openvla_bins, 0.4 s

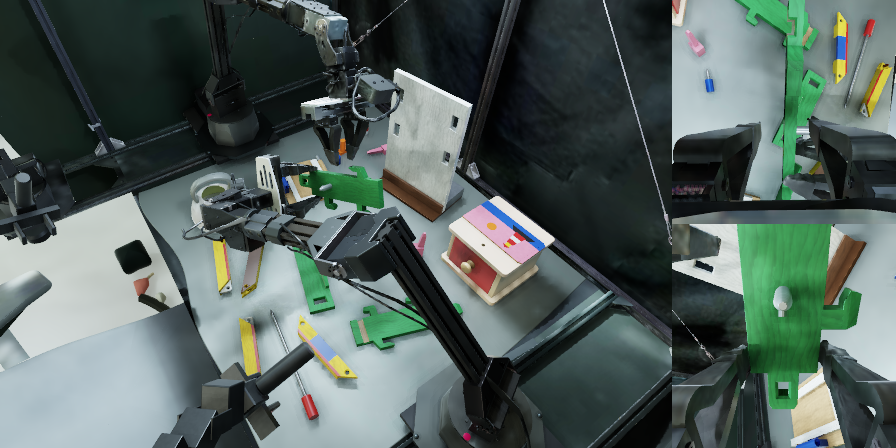R -42 -81 884, 73 -31 61, 11 93 34, 51. L 14 -124 819, 10 93 35, -70 31 -64, 37. Camera 794, -1 -65 -76

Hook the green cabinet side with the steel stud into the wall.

128 128 128 128 128 128 38 130 137 132 128 128 128 151
